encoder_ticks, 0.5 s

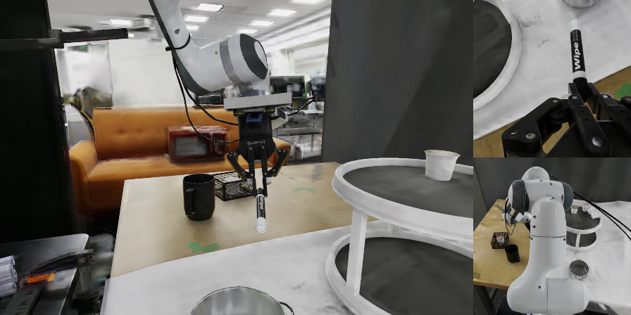R joints 10 36 18 -104 -39 109 -20, 532 148 122, -12 -55 -83, -94 33 -9, 17. Camera 320 -398 331, 28 93 -23, 96 -28 0
2164,2452,2256,865,1605,3292,1819,17

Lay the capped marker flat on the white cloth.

2209,2610,2193,945,1445,3283,1712,0
